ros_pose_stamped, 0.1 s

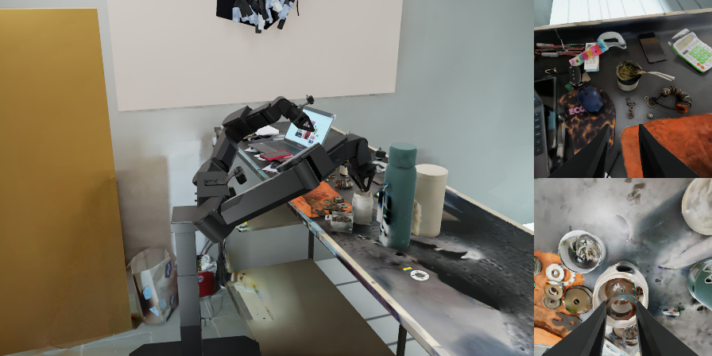R 629 -164 129, 26 10 -96, 33 -95 -1, 28. L 546 319 217, 76 0 -65, 1 -100 1, 28. Base. Camera 79 -1732 756, 12 93 -34, 99 -13 0
right_pose: {position: {x: 0.6291, y: -0.1642, z: 0.1286}, orientation: {x: -0.977, y: -0.163, z: -0.138, w: 0.028}}
right_gripper: {position: 0.0280}
left_pose: {position: {x: 0.5456, y: 0.3190, z: 0.2173}, orientation: {x: 0.909, y: 0.008, z: 0.416, w: 0.001}}
left_gripper: {position: 0.0284}
base: {forward: 0.0000, left: 0.0000, turn_left: 0.000}

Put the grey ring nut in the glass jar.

right_pose: {position: {x: 0.6296, y: -0.1648, z: 0.1257}, orientation: {x: -0.976, y: -0.162, z: -0.144, w: 0.029}}
right_gripper: {position: 0.0214}
left_pose: {position: {x: 0.5525, y: 0.3130, z: 0.1878}, orientation: {x: 0.923, y: 0.010, z: 0.384, w: 0.002}}
left_gripper: {position: 0.0290}
